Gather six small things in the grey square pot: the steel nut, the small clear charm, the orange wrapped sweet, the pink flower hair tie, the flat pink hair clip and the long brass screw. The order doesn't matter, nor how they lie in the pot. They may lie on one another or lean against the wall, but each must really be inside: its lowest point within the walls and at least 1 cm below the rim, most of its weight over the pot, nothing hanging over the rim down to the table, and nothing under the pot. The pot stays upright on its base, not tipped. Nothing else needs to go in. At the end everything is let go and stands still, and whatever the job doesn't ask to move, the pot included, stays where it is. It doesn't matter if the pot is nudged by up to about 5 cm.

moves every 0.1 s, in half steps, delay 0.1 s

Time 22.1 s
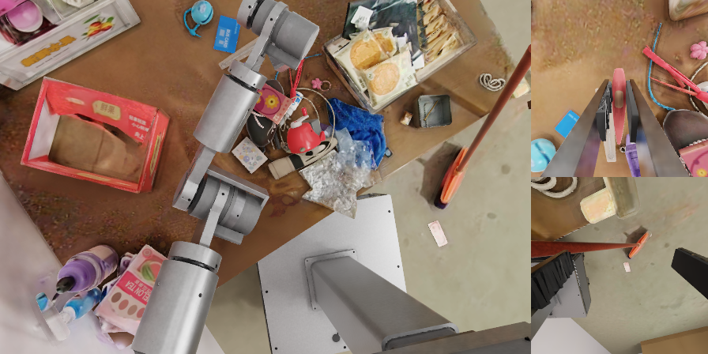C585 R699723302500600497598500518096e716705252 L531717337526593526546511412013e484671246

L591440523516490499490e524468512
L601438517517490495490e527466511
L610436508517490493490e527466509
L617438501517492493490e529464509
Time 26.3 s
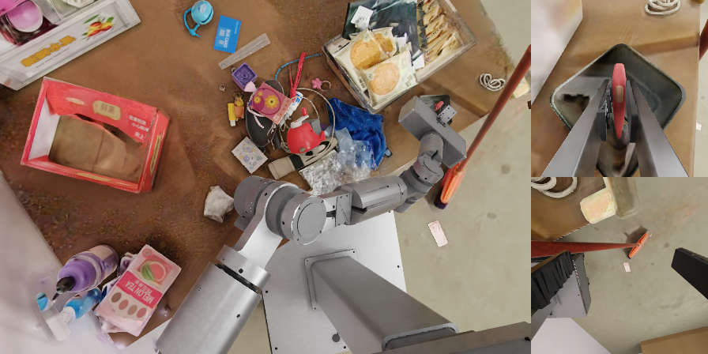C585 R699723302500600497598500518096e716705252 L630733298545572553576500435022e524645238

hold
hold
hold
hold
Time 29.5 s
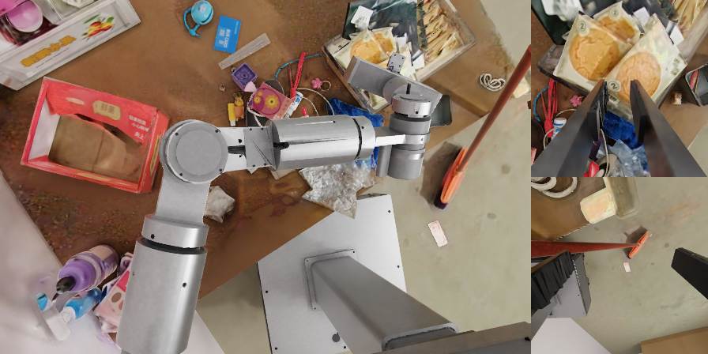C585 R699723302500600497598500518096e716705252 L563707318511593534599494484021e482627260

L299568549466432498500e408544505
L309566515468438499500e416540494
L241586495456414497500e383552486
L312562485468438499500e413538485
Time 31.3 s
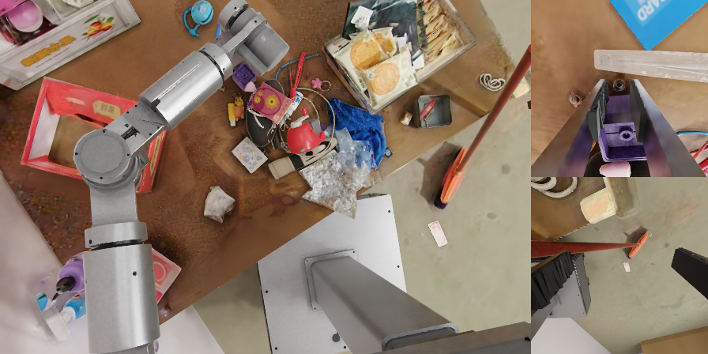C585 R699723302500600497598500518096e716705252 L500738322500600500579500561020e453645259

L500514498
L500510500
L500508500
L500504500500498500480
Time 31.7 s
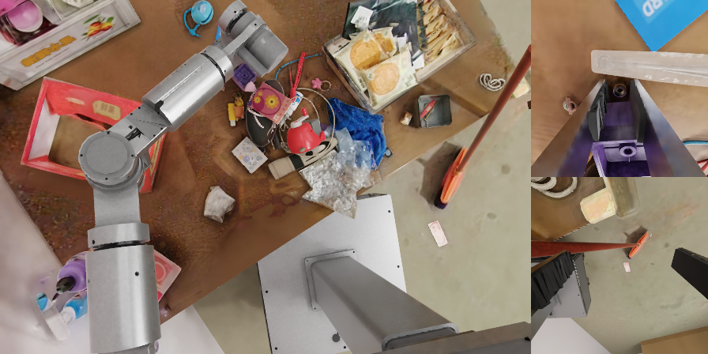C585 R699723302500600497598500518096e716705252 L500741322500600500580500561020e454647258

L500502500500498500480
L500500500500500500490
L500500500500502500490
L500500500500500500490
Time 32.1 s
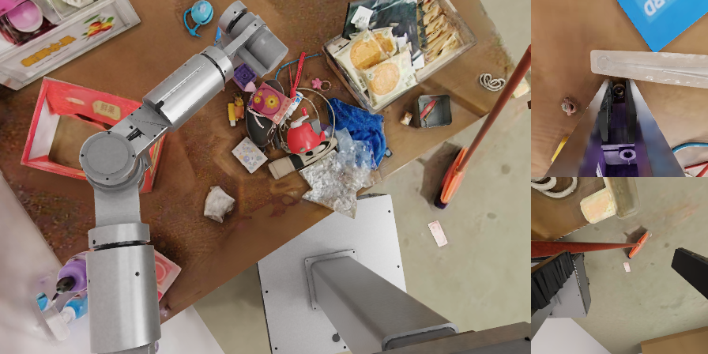C585 R699723302500600497598500518096e716705252 L500741322500600500579500561011e454647258

L500488500
L500476500
L500472502
L500472502
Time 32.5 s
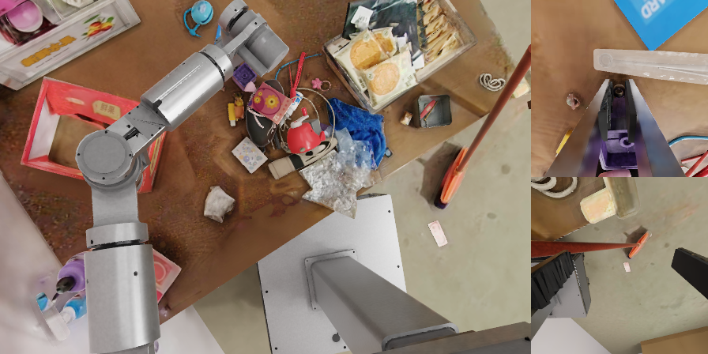C585 R699723302500600497598500518096e716705252 L500737322500600500579500561011e453645259

L500472502
L500472502
L500472502
L499474504
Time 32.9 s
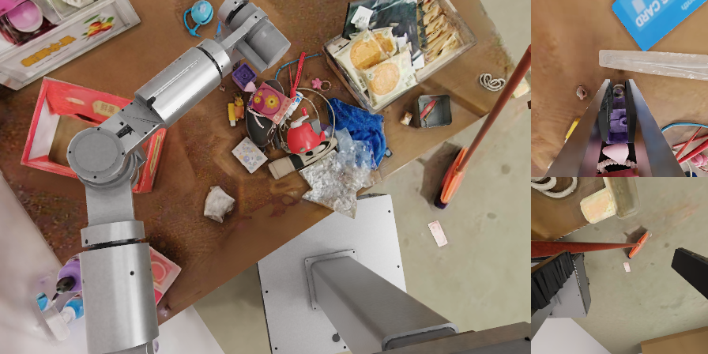C585 R699723302500600497598500518096e716705252 L500731322500600500579500561011e452642259

L500482502
L500492500
hold
hold
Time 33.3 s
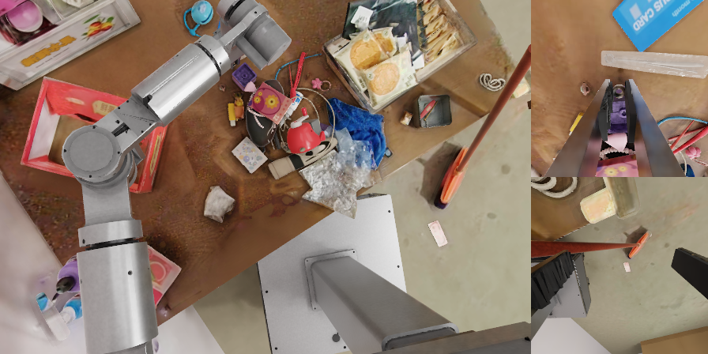C585 R699723302500600497598500518096e716705252 L500728322500600500579500561011e455639260

hold
L541486507506508501490e523488506
L655446518526528500490e573460514
L777400506547552496490e625428517
L843378452552568491490e655406506
L696430456529540495490e591442499
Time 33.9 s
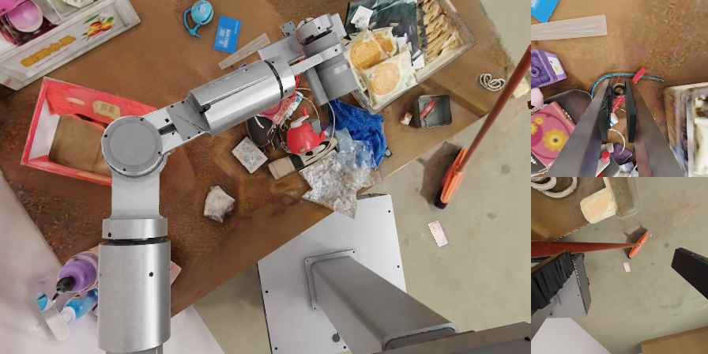C585 R699723302500600497598500518096e716705252 L553710321510595529594482527011e472628261

L673444426525538496490e587446488
L730434376532554493490e617428477
L656458394521542497490e585448478
L552486458508516499490e530480491
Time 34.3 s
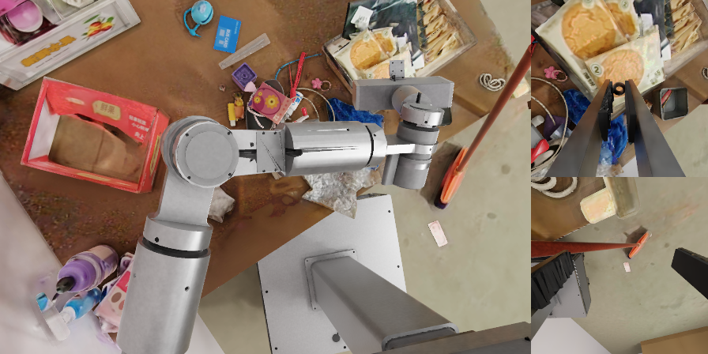C585 R699723302500600497598500518096e716705252 L590699301524589540597477494011e492616259

L507498495
hold
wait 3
L512508502502504500490e507512497
L545528510510516500490e526542490
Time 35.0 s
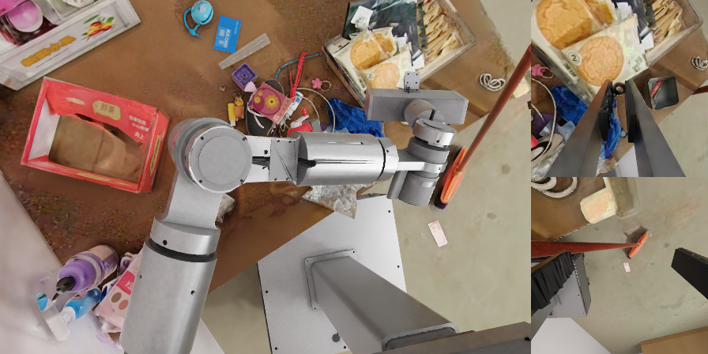C585 R699723302500600497598500518096e716705252 L592699301525588541597477491011e497618257

L583552514520532501490e548576480
L606570510526542504490e565602464
L614580495530546505490e571614451
L609580480533546508490e569610439
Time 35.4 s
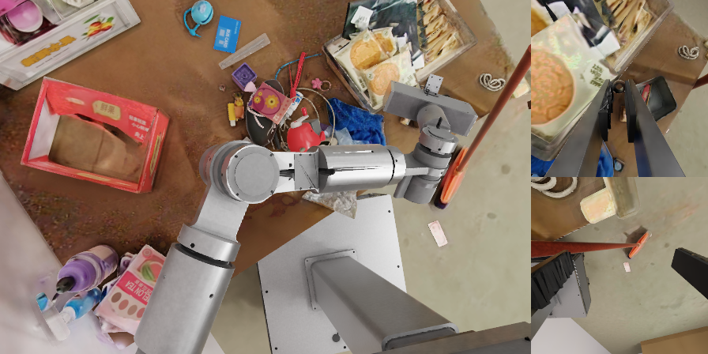C585 R699723302500600497598500518096e716705252 L614712304537579549589484458011e508635250

L590574469531542511490e562596435
L568558467523532510490e548574441
L541536474513518506490e529542462
L514516488504506503490e511514486
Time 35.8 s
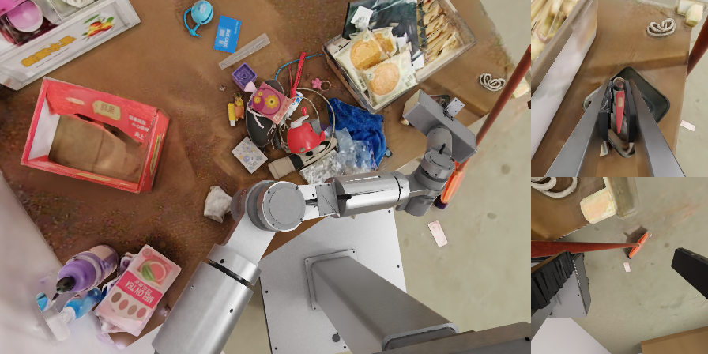C585 R699723302500600497598500518096e716705252 L630724298545572553577500436011e518651240

hold
hold
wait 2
L502512500
L502522502
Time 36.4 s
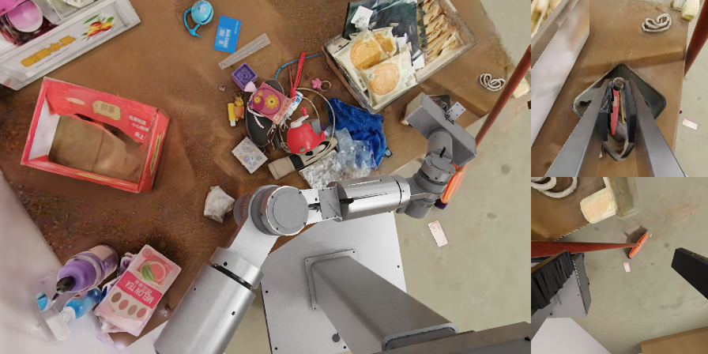C585 R699723302500600497598500518096e716705252 L630725298545572553576500435011e519653238

L502526502
L502528502
L502528500
L502528500
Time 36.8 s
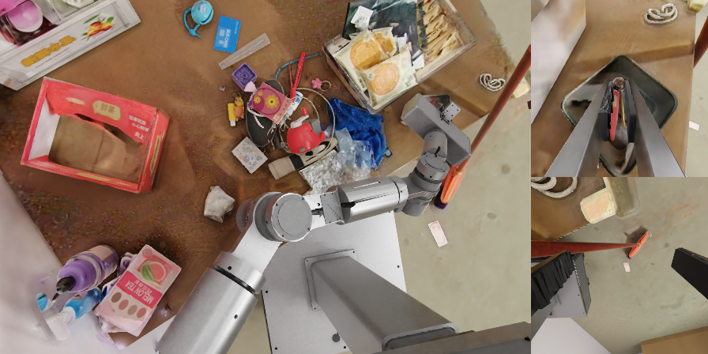C585 R699723302500600497598500518096e716705252 L630731299545572553576500435011e522655235

L504528501
L502520500
L500508500500500500515
L500502500500500500515
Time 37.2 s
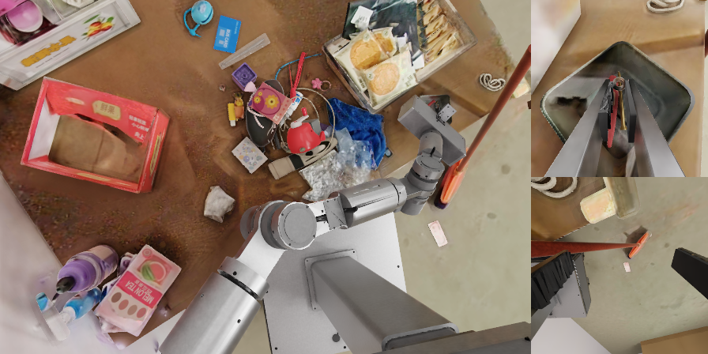C585 R699723302500600497598500518096e716705252 L631735299545572553576500435021e523658232

hold
hold
hold
hold
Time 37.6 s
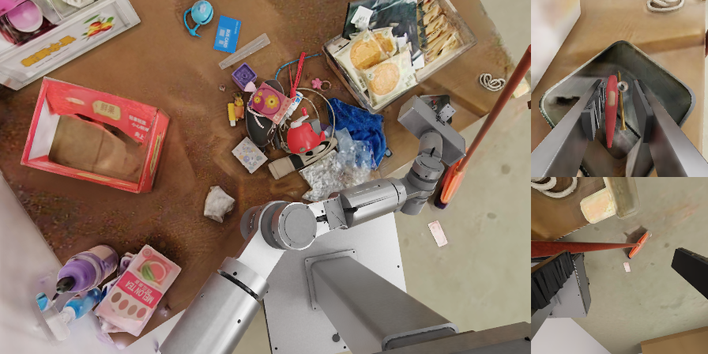C585 R699723302500600497598500518096e716705252 L631735299545572553576500435026e523657232

L498488498
L496476497
L496472499
L496474497
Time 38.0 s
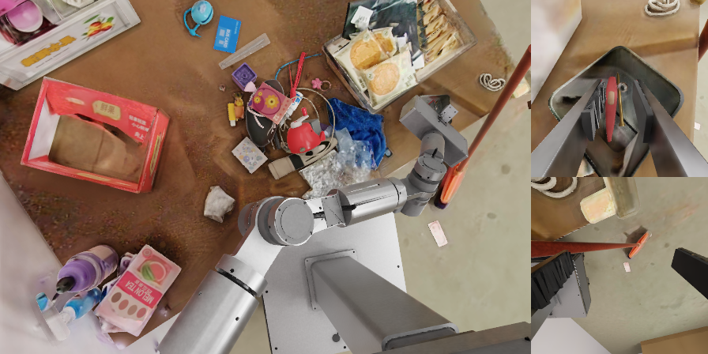C585 R699723302500600497598500518096e716705252 L631731298545572553576500435026e521656235

L496474497
L496472497
L498472498
L498472498
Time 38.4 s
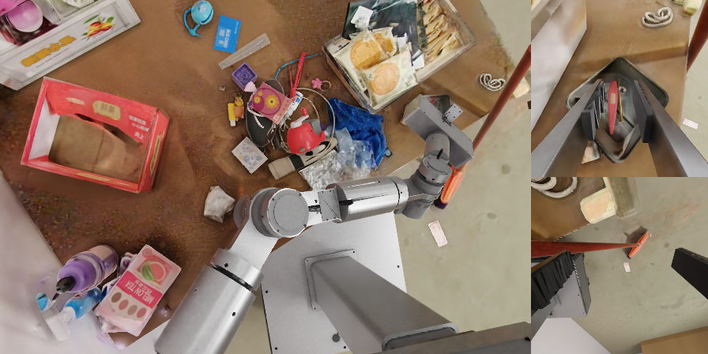C585 R699723302500600497598500518096e716705252 L630725297545572553576500435026e519653238

L498482500
L500494502
hold
hold
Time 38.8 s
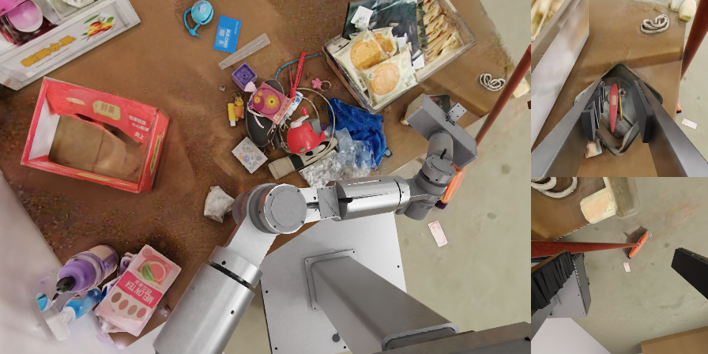C585 R699723302500600497598500518096e716705252 L630723297545572553576500435026e517649241

hold
L487490508496494499500e492490511
L451462524488480498500e472460534
L410426540478462498500e450422558
L375394542474450500500e434388570
L355370518474448500500e418366567
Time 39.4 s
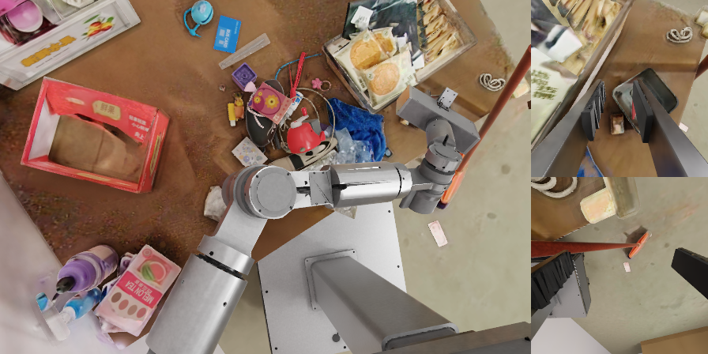C585 R699723302500600497598500518096e716705252 L611709303531581551591491459026e508635250

L344360496475450504500e410358554
L352368477481456507500e419368533
L381390472489468506500e432392517
L426432480495482505500e459434505
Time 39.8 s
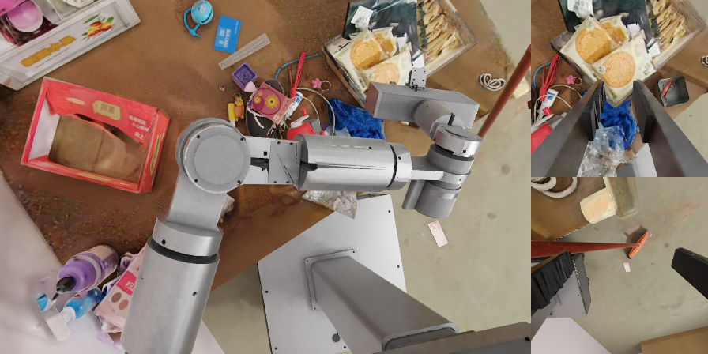C585 R699723302500600497598500518096e716705252 L579682298511589544599492493026e493611258

L475474494500494502500e486476502
L498496500
hold
hold
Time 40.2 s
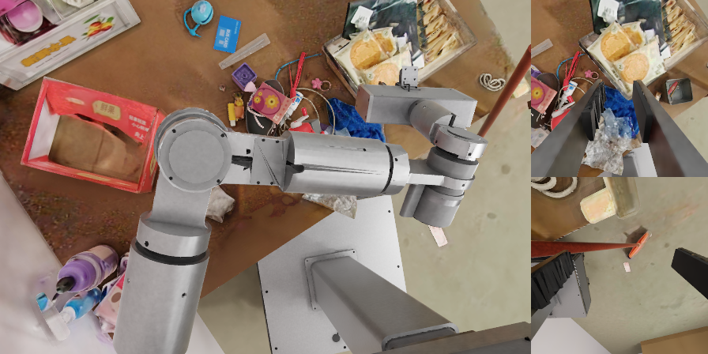C585 R699723302500600497598500518096e716705252 L576679297509589544600493496026e487606260

hold
L480510513496496499500e485508506
L426544540484482497500e446530517
L359586566472466497500e401556524
L301620572466456496500e365578520
L264644556462450496500e341590508
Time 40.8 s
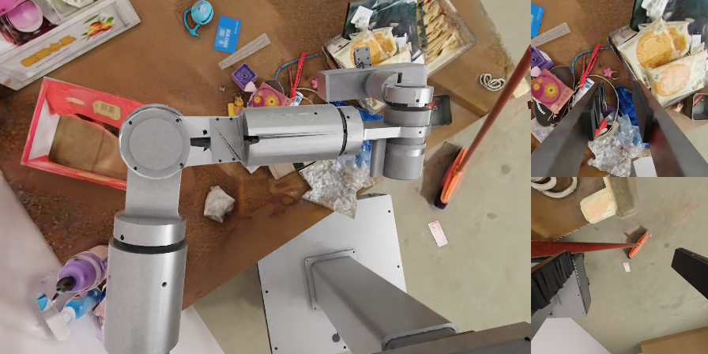C585 R699723302500600497598500518096e716705252 L547696309503596528598491520026e469616262

L252652527460450495500e340590489
L265642501464452496500e354580474
L310612484474462498500e386562469
L383568482484478499500e431538476
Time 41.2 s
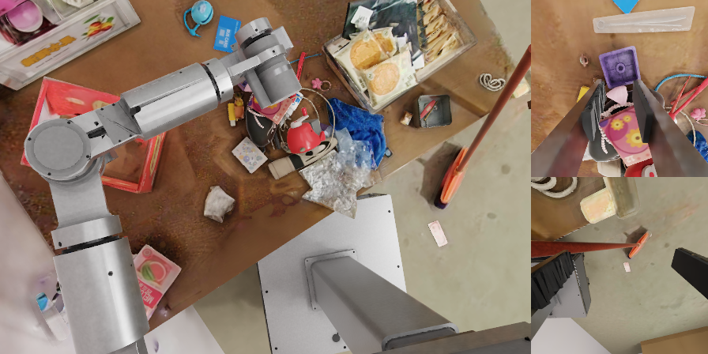C585 R699723302500600497598500518096e716705252 L498726311500600503584498553026e442631260

L457524491494492501500e477514490
L494504499
hold
hold
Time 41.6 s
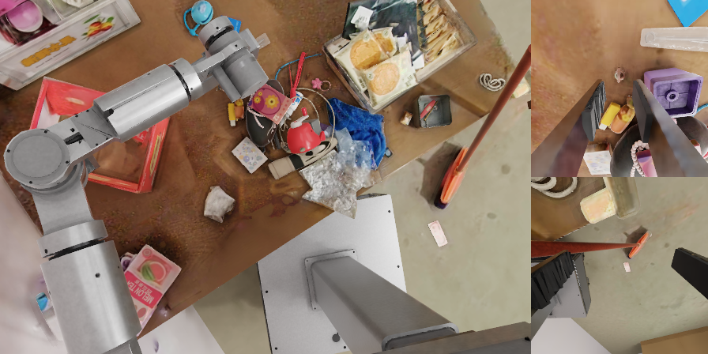C585 R699723302500600497598500518096e716705252 L493729310500600500583500556026e436635257

hold
L500512502
L500524502
L498526502
L498526502
L498528502
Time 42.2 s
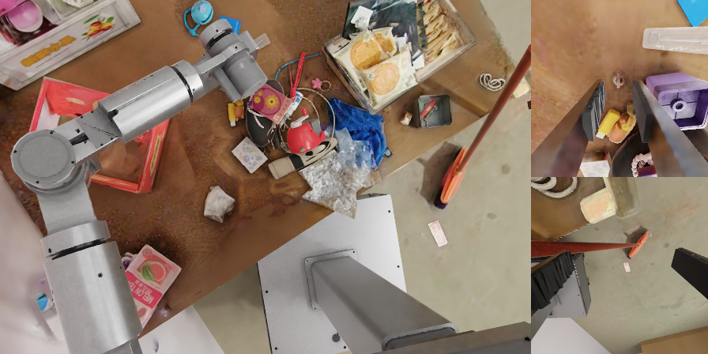C585 R699723302500600497598500518096e716705252 L492734311500600500582500557026e437638257

L498528502
L498522502
L498516500
L500514500
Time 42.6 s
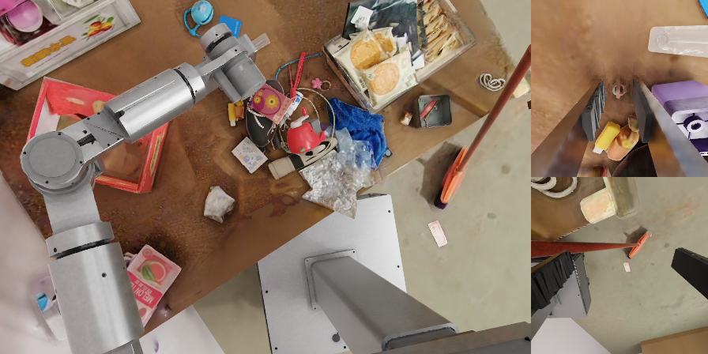C585 R699723302500600497598500518096e716705252 L492739311500600500582500557026e438640257

L500512500
L500508498
L500504500500500500475
L500502500500500500475
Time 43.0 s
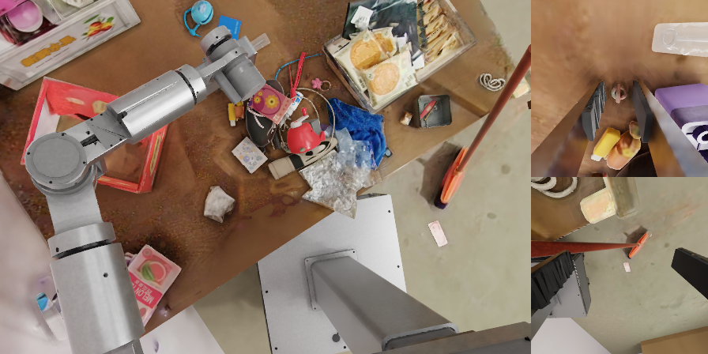C585 R699723302500600497598500518096e716705252 L492741311500600500582500557013e438641257

L500500500500500500487
L500500500500500500487
L500500500500500500487
L500488500
L500476500
L500472502
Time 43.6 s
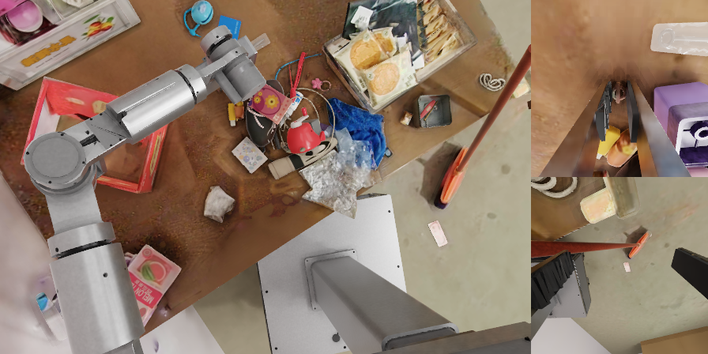C585 R699723302500600497598500518096e716705252 L492738311500600500582500557013e438640257

L500472500
L500472500
L500472502
L500472502
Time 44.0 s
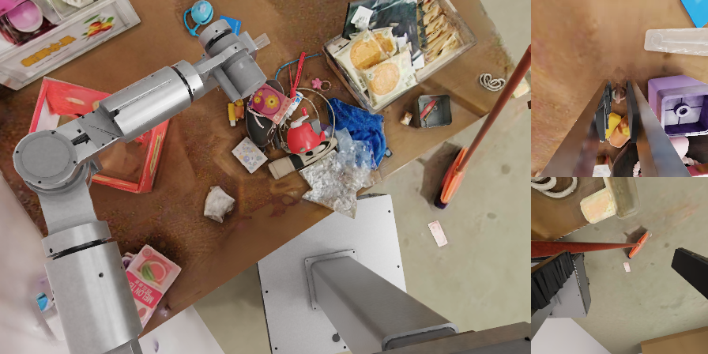C585 R699723302500600497598500518096e716705252 L492732311500600500582500557013e436637257

L500472500
L502482500
L502494502
hold
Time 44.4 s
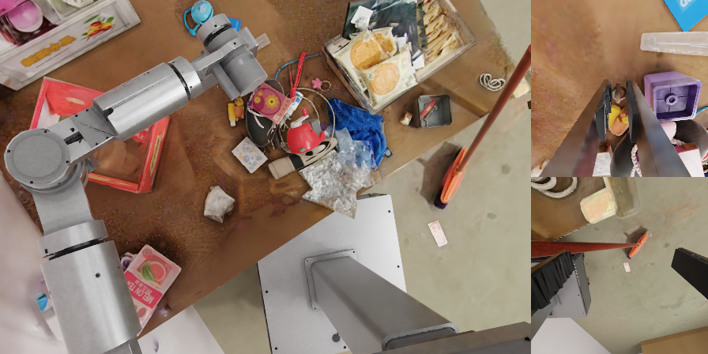C585 R699723302500600497598500518096e716705252 L492729311500600500582500557013e437634258

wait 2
L518490503504508501490e512494504
L567462513512528504490e544480515
L627426519519552509490e589462527
L674396515528572515490e621444528
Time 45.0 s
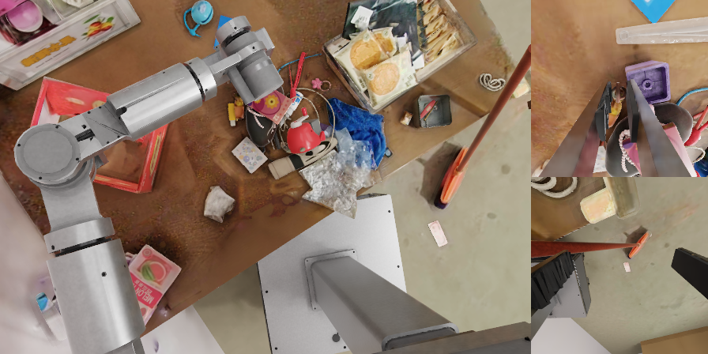C585 R699723302500600497598500518096e716705252 L507720314497600508593500537013e447629260

L701378501535582520490e641432520
L712370481537586522490e649426505
L705374461537582522490e643428492
L679390449537570522490e627436481
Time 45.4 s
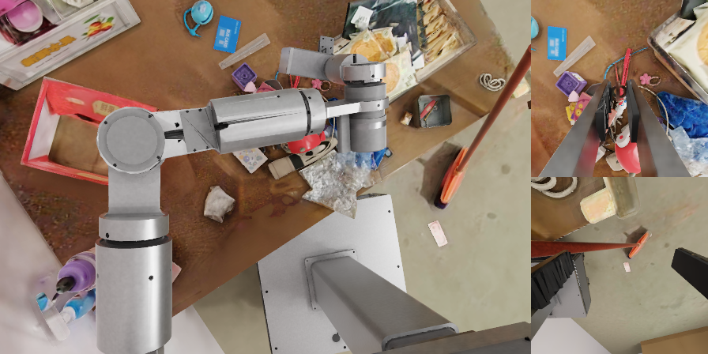C585 R699723302500600497598500518096e716705252 L551693311496592539596514476013e475616262

L636416448530554517490e597452478
L579452465516532511490e556472483
L527484486505512505490e521490493
L505498497
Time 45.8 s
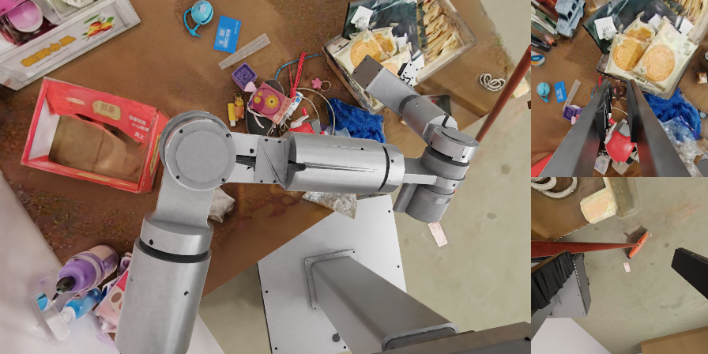C585 R699723302500600497598500518096e716705252 L571681303500585552584528454013e491609259

hold
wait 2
L517510505501500496490e506512499
L563538513502504486490e525546496
L613574515502510478490e547586488
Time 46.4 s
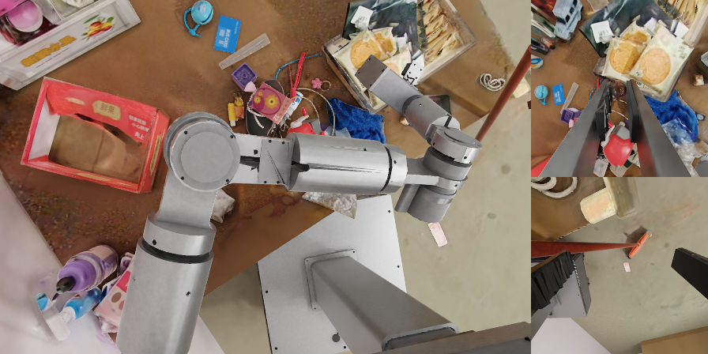C585 R699723302500600497598500518096e716705252 L577684305506584553585524453013e495615257

L644602510501514472490e565616474
L658616498503516470490e572632457
L653620483505516472490e575634440
L640616465506518475490e569626428
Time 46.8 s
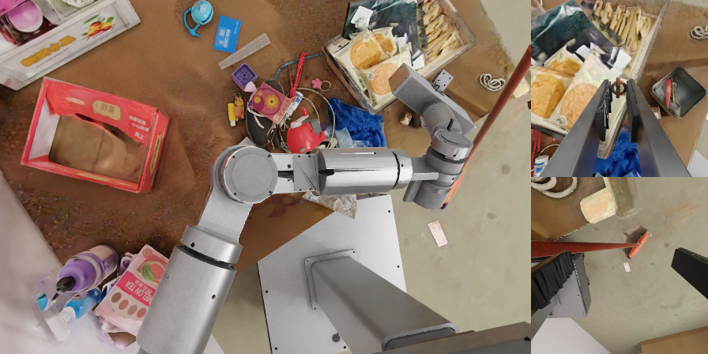C585 R699723302500600497598500518096e716705252 L611707306531578554582507443013e508638249

L613602454505516481490e557606426
L581580455502514486490e543578434
L546548467501508492490e525544460
L514518486e511516484
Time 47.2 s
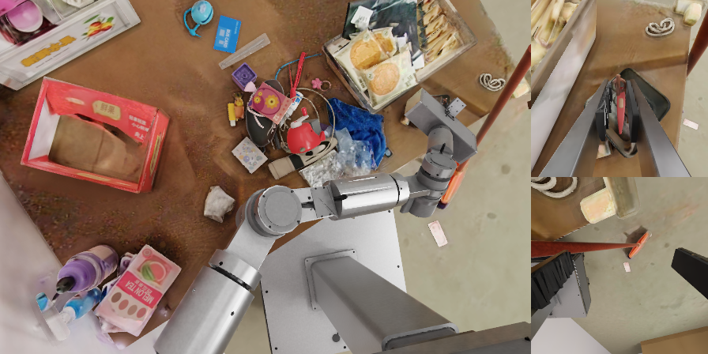C585 R699723302500600497598500518096e716705252 L630724298545572553576500435013e517656238

L501502496
hold
hold
hold
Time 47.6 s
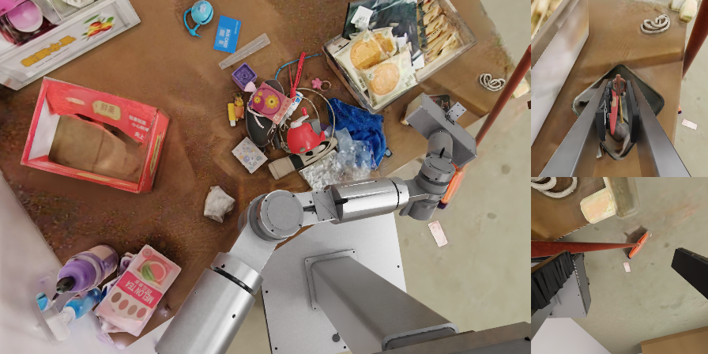C585 R699723302500600497598500518096e716705252 L630724298545572553576500435013e519658236

L502512502
L502524502
L502528500
L502528502
L502528502
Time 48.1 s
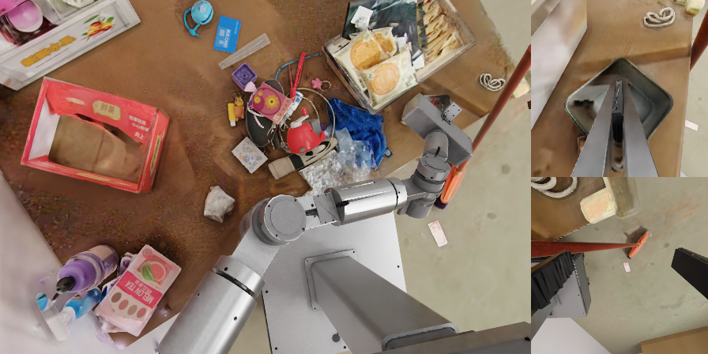C585 R699723302500600497598500518096e716705252 L630729299545572553576500435000e520660234

L502528500
L500500500
L500500500
L500508502
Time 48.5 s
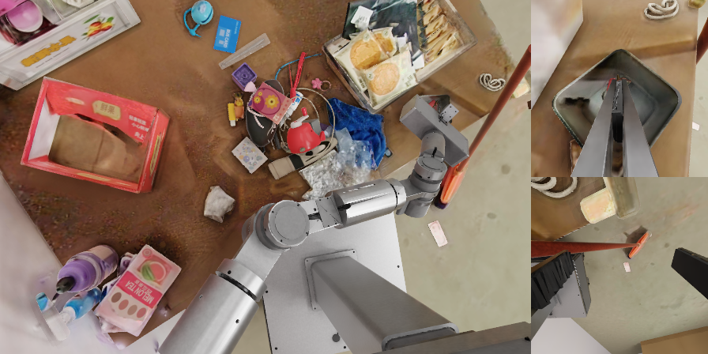C585 R699723302500600497598500518096e716705252 L630732299545572553576500435000e521661232

L500504498
hold
hold
L498488498500500500536
L498476498500500500536
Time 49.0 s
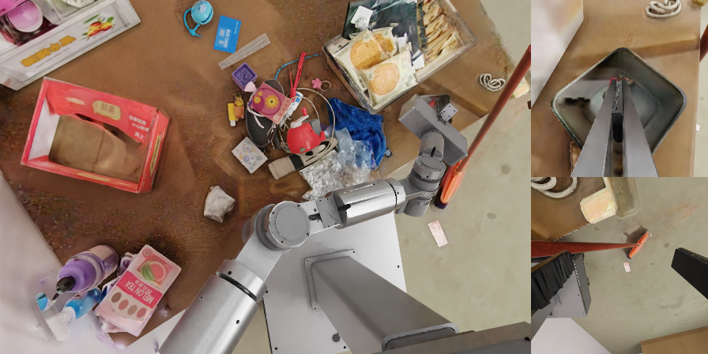C585 R699723302500600497598500518096e716705252 L631732298545572553576500435021e521661232

L496472497500500500515
L496472497
L496474499
L496474497
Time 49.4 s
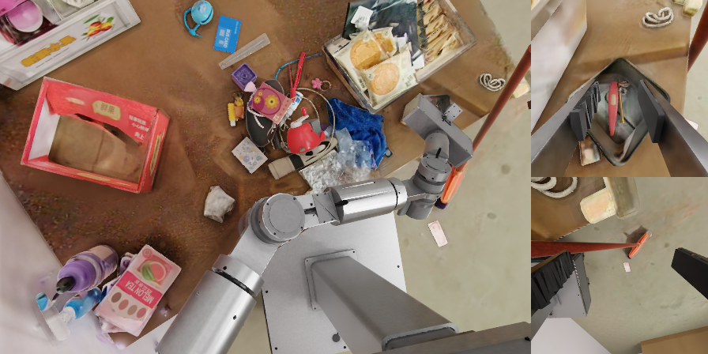C585 R699723302500600497598500518096e716705252 L630726297545572553576500435036e519659235

L498480498
L500490500
hold
hold
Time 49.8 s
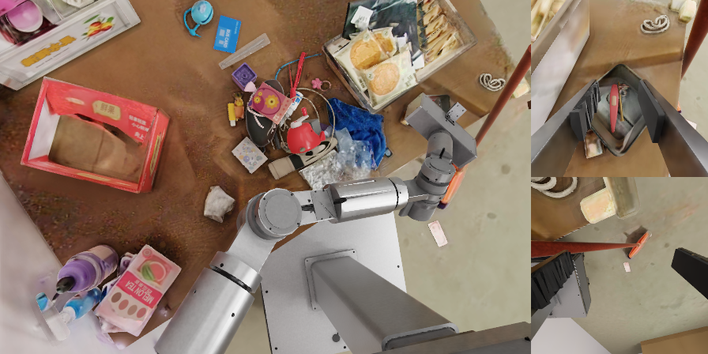C585 R699723302500600497598500518096e716705252 L630723297545572553576500435036e517657237

hold
L496500499e498500502
L482500499499500508500e493498505
L464498498497500516500e492494509
L450494494494502521500e486492514
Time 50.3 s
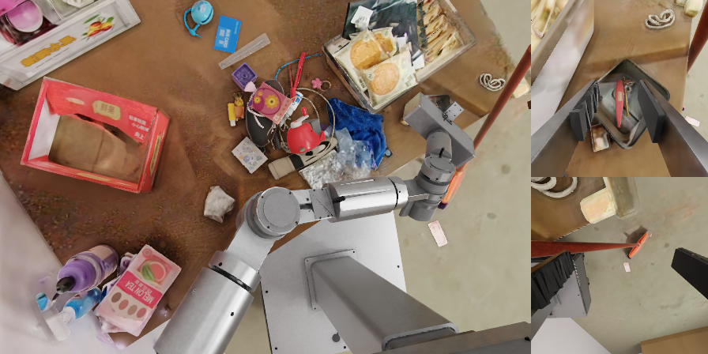C585 R699723302500600497598500518096e716705252 L625723297540575552576504435036e516657238

L438492485491506527500e483488517
L429486476489510531500e478486521
L422480469486512532500e478486521
L419472462485518532500e476486520
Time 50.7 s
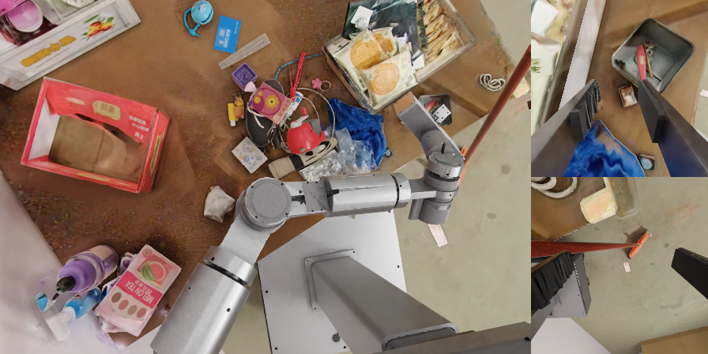C585 R699723302500600497598500518096e716705252 L609721292524587543569516429036e512654242

L418466456484522534500e476484520
L421462452483524532500e481482519
L424458455483528528500e479486519
L432458460486526524500e479488515
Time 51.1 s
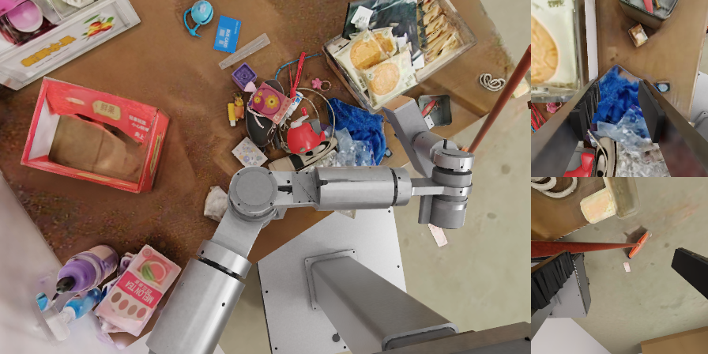C585 R699723302500600497598500518096e716705252 L590712281507596527549521415036e507651246

L443464466487522520500e486488512
L456472474489518514500e488492508
L476482486495510507500e493496505
L492494497e498498502
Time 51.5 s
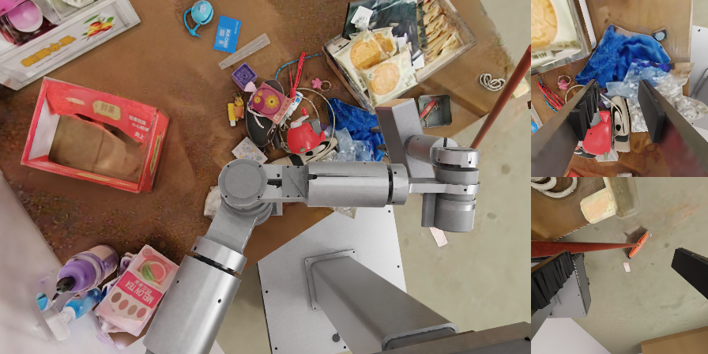C585 R699723302500600497598500518096e716705252 L581706275499598519535519408036e504649249

hold
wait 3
L497506508498502500500e493500503
L484526526492506497500e474500512
L465548551487510494500e448502522
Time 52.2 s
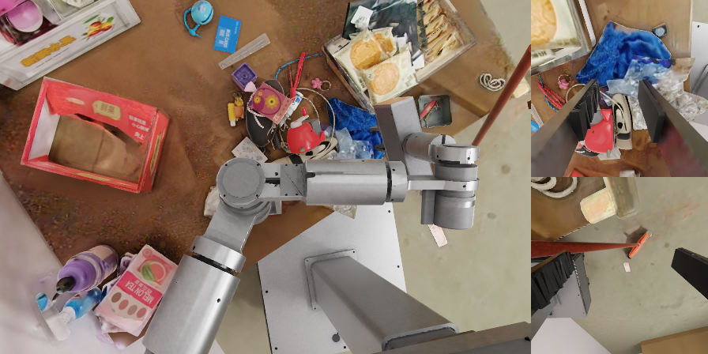C585 R699723302500600497598500518096e716705252 L579709278501599516533515407036e500649250

L449560575486510489500e431502527
L436564591487510484500e416502529
L426558601489508480500e409500525
L419548606495504479500e412498520
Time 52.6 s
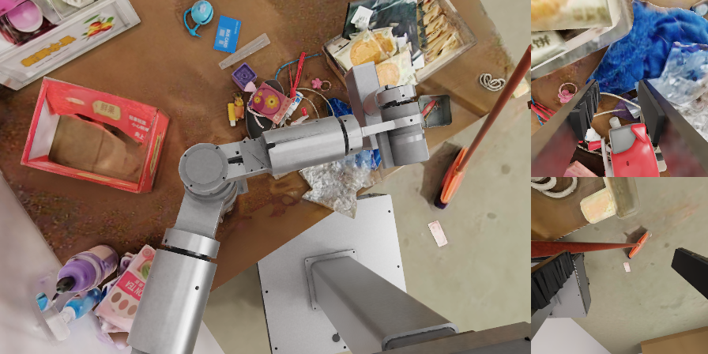C585 R699723302500600497598500518096e716705252 L567722296514599505525501403036e485649255

L420538600501500480500e420498515
L434524582503498484500e438498510
L457512550504498490500e465498504
L483504517e486500502
